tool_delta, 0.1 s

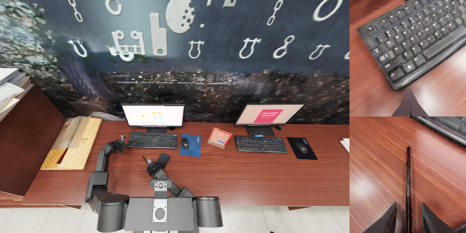R -180 1150 409, -51 64 58, 75 0 66, 29. L -383 1098 559, 41 75 52, 79 0 -61, 0. Camera 1173, 1 78 62, 100 -2 0

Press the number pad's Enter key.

R507500495500500500501 L500500500
